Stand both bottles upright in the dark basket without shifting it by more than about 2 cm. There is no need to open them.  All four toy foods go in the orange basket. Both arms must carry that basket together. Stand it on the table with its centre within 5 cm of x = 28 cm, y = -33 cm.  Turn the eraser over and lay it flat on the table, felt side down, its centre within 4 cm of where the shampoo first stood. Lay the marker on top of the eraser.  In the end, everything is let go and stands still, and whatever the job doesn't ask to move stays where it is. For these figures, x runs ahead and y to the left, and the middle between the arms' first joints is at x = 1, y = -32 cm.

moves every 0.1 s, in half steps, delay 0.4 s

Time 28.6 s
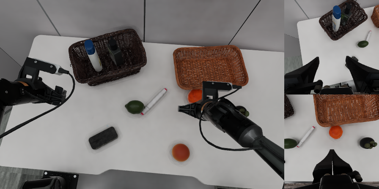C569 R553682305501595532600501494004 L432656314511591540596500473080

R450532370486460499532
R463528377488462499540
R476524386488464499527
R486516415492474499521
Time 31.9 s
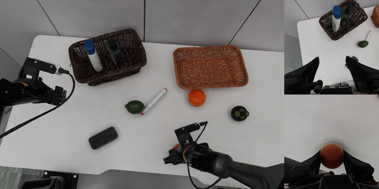C569 R540710271494598517595500532057 L432656314511591540596500473080

R504442504
R505408510502504502490
R501408516
R503426516
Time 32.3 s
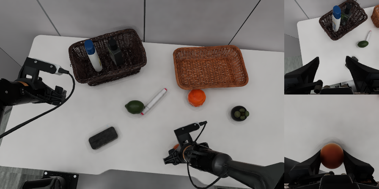C569 R541710271495599516594499534057 L432656314511591540596500473080

R503456510
R499474506
R494484503
R492484503
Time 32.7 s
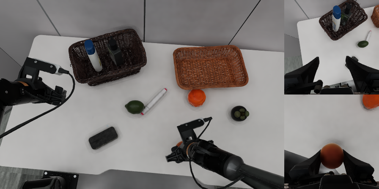C569 R543698273497599515595498532057 L432656314511591540596500473080

R492484505
R492486505
R494490503
R496494500
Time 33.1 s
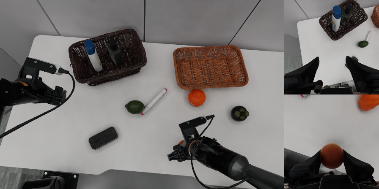C569 R543696273497599515595498532057 L432656314511591540596500473080

R498496500
hold
hold
hold
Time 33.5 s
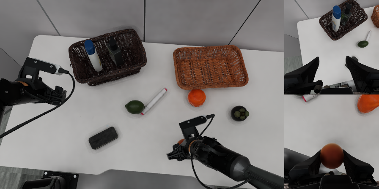C569 R542695274495599516595499532057 L432656314511591540596500473080

hold
hold
hold
R505486510
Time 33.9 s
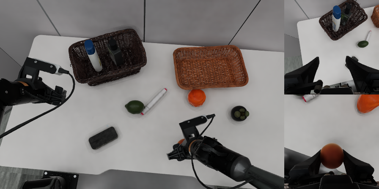C569 R543695274496599516595499532056 L432656314511591540596500473080

R510472519
R529450556502502500490
R546438586504504498490
R562446615
R570462628504502498490
R574482636
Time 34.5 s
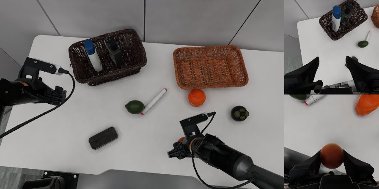C569 R543691277495598517595500531056 L432656314511591540596500473080

R574496636500500498490
R575500638500500500490
R575500638500502500490
R574500636500502500490
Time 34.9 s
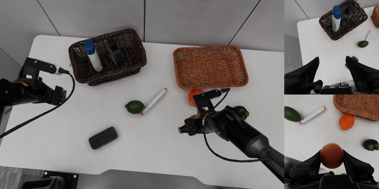C569 R554682298495598520596499528056 L432656314511591540596500473080

R572500636500502500490
R572502636500502500490
R572506634500502500490
R560546611500502500490
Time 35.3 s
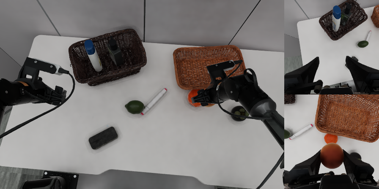C569 R566680322495597522596499527056 L432656314511591540596500473080

R548584588500502500490
R526618548
R512628523502504500490
R505604512
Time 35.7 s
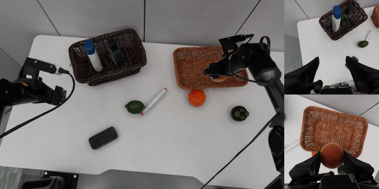C569 R578680346495597525597498525056 L432656314511591540596500473080

R503580506
R502550504
R502534504
R502524502500502502532
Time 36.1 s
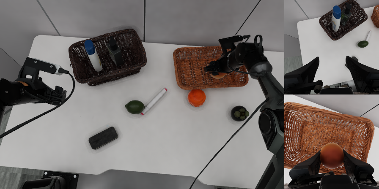C569 R581698351496597524597498524056 L432656314511591540596500473080

R502520500498500502532
R502518498498500500525
R502516498498500500506
R504514498
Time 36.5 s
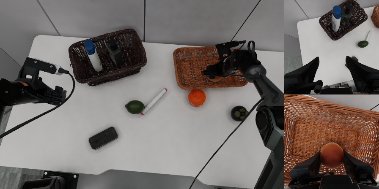C569 R581703352496597525597498524062 L432656314511591540596500473080

R504514500
R504512500
R502508500
hold
